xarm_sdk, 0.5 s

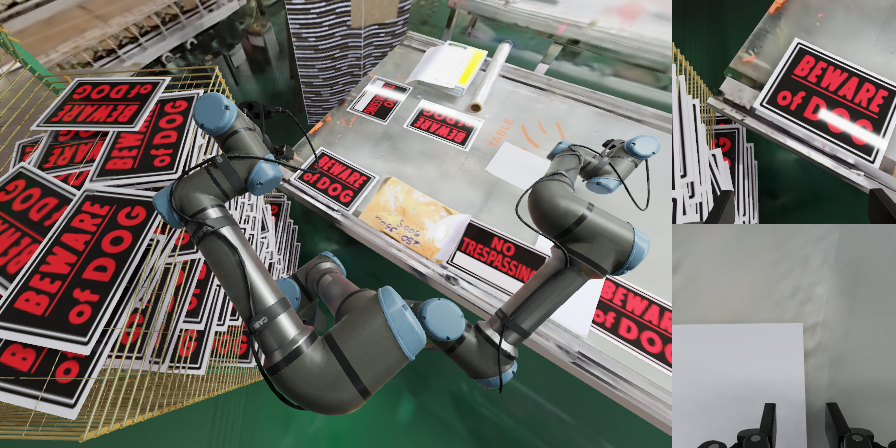R 672 -892 69, 35 -22 -91, -53 -85 0, 36. L 375 295 410, 47 -1 -88, 1 -100 2, 88. Camera -110 9 983, 44 11 -89, 13 -99 -6
right.set_servo_cartesian([671.7, -891.8, 68.5, -180.0, -24.7, -32.3])
right.set_gripper_position(349)
left.set_servo_cartesian([374.6, 294.9, 410.4, 178.9, -27.7, 1.0])
left.set_gripper_position(850)

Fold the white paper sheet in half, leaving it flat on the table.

right.set_servo_cartesian([675.4, -898.5, 43.3, -180.0, -24.7, -32.1])
right.set_gripper_position(351)
